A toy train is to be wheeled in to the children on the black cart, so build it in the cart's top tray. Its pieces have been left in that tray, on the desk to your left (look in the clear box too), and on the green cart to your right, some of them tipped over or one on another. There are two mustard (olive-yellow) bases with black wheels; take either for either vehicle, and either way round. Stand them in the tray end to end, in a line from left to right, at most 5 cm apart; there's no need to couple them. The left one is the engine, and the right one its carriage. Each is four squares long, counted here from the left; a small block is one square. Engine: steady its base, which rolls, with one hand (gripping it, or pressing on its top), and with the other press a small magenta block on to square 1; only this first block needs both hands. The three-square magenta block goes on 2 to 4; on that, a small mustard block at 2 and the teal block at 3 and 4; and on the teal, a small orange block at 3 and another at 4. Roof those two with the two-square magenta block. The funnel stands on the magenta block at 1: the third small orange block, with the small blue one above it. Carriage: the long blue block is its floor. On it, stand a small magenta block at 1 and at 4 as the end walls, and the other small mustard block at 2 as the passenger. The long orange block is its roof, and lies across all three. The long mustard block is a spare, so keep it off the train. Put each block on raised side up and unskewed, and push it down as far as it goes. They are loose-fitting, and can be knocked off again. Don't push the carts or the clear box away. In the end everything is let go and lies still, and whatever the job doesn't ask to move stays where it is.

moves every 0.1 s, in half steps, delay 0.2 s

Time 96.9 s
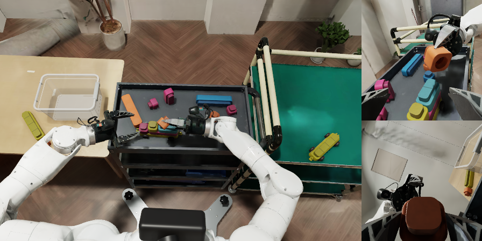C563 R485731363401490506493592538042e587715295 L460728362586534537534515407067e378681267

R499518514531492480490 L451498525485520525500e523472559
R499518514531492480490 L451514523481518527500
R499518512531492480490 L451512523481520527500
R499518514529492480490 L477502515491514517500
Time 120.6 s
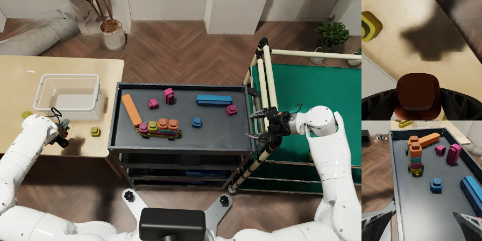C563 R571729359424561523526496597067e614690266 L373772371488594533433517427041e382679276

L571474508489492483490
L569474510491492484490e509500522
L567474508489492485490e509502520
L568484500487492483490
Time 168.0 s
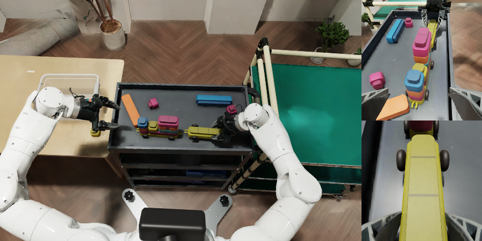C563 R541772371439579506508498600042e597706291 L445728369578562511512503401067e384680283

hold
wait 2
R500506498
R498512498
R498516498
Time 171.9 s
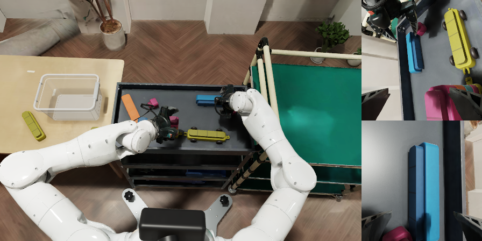C563 R553760407479583551503448586068e591699299 L502733369554563555483573433067e396679299

L561510489517508511500
L538508490508506506500
L530504496508504504500
L526506501510502505500
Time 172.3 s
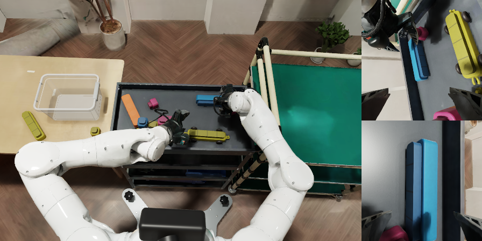C563 R553760408481583552503448585068e590701300 L512734368552560561477579443067e403680306

L530506496508504506500
L526504497506502504500
L520502499506502504500
L518504497506502504500
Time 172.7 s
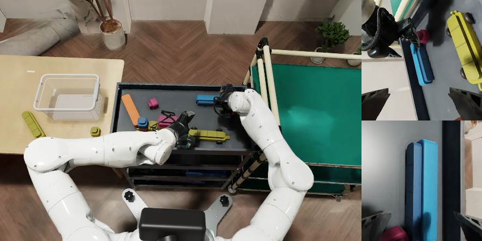C563 R553760408481583552503448585068e590701300 L516735368551558564474581448067e408680310

L514502499506502502500
L516502497504502502500
L514504499504502504500
L514502497
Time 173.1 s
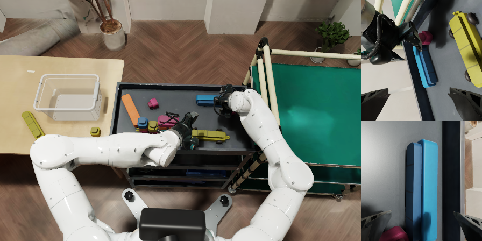C563 R553760408481583552503448585068e590701300 L519735368550556566472583452067e411680312

L506502500
hold
hold
hold
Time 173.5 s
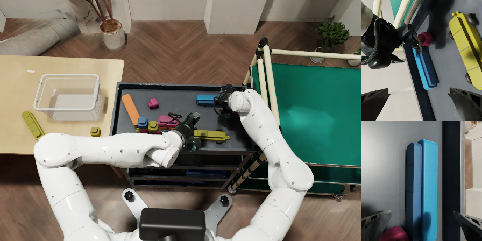C563 R553760408481583552503448585068e589701300 L521736368550556567470583453067e413680313

hold
R499524516
R500544528
R503548526
R507532518
R505526516
R503526514
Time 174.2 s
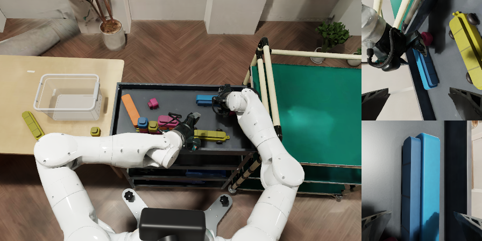C563 R552767413480583552502448585068e584703303 L521736368550555567470583453067e413680313

R505524512
R505518510
R504514508
R502514506
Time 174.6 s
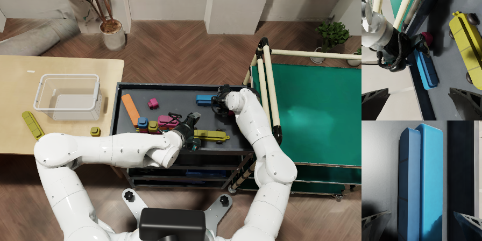C563 R553771416480583552503448585068e580705305 L521736368550555567470583453067e413680313

R502510504
R502510504
R502510506
R502512506
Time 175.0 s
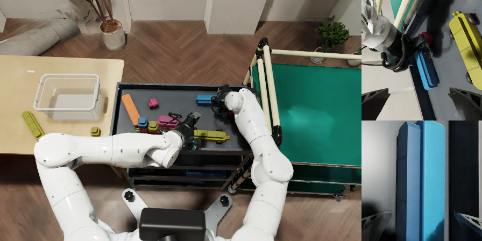C563 R553774417480583552503448585068e577705306 L521736368550555567470583453067e413680313

R502508504
R502504502500502500460
R502502500500500500460
R502502500500500500460
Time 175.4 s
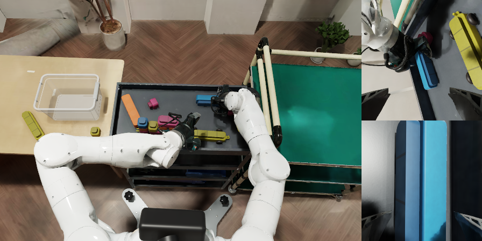C563 R553775418480583552503448585061e575706307 L521736368550555567470583453067e413680313

R502502500500500500460
R502502500500500500460
R502502500500500500460
hold
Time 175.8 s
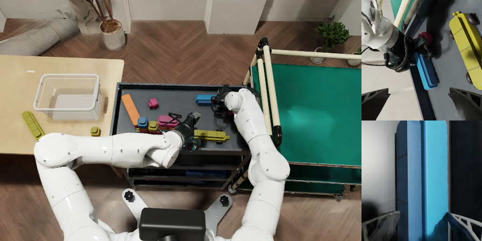C563 R553775418480583552503448585049e575705307 L521736368550555567470583453067e413681313

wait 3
R500470498498502500490 L515516519
R498442496 L530532540
R496448504 L523526525
R485450491492502504490 L510510503
R481442473482506507490
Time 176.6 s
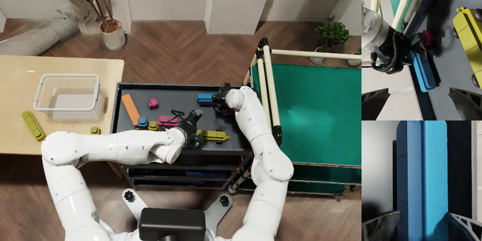C563 R554770417481584551504449586049e577703307 L524739373550555567470583453067e416682315

R477430481486506507490
R478444467486508507490
R477454451482508509490
R480460455484506509490
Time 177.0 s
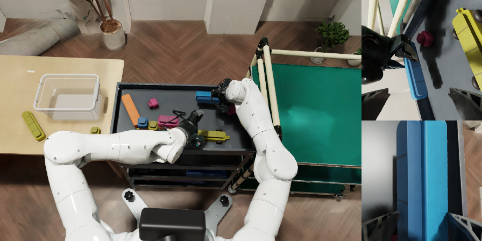C563 R551761412481589542510460591049e579698307 L525740373550555567470583453067e417683315

R481464453485508511490
R481468441483510513490
R485472451486508509490
R481474451486506509490 Le504488502
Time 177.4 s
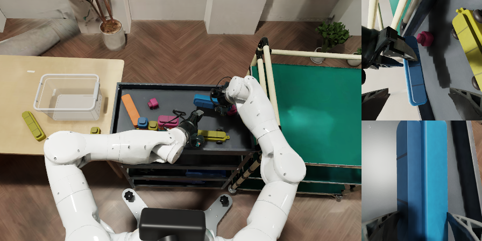C563 R548755400477593530519474595049e583696305 L525740373550555567470583453067e418683315

R481474445485508511490 Le504488502
R485474451487508511490 L502496500
R491482474494504506490
R491484480496502504490
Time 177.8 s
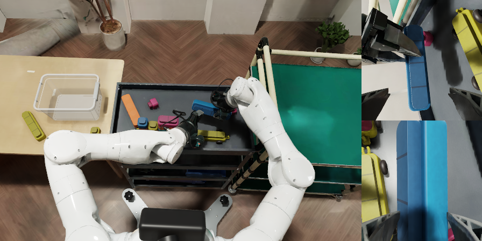C563 R545752389473594521527487595049e588695302 L525740373550555567470583453067e418681315

R491486474492504506490
R491486474492504506490
R493486480494502504490
R493488484496502504490e510480493
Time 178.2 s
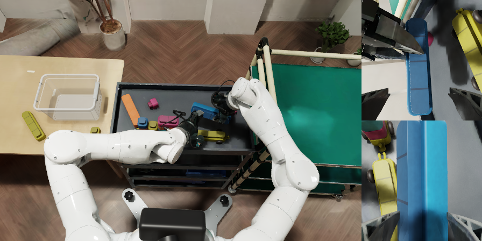C563 R544750383470594516531493595049e591694300 L525740373550555567470583453067e418681315

R495488488e510478493
R499490490498502500490 Le504488502
R493490488 Le504486502
R493490488498500502490 L502496500
